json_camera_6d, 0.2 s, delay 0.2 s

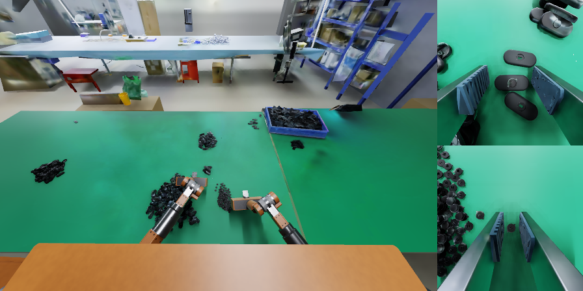R 139 308 836, -3 24 97, 100 -5 5, 18. L -138 223 915, 1 23 97, 100 3 -2, 52. Base. Camera 835, 0 -69 -72
{"right": {"position": [0.139, 0.308, 0.836], "rotation": [-0.058, -0.971, 0.234, 0.998, -0.048, 0.046], "gripper": 0.018}, "left": {"position": [-0.138, 0.223, 0.915], "rotation": [0.032, -0.972, 0.232, 0.999, 0.029, -0.018], "gripper": 0.052}, "base": [0.000, 0.000, 0.000]}

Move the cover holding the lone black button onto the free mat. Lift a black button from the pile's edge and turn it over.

{"right": {"position": [0.139, 0.309, 0.838], "rotation": [-0.058, -0.971, 0.233, 0.998, -0.049, 0.047], "gripper": 0.016}, "left": {"position": [-0.139, 0.223, 0.915], "rotation": [0.031, -0.973, 0.230, 0.999, 0.027, -0.019], "gripper": 0.053}, "base": [0.000, 0.000, 0.001]}
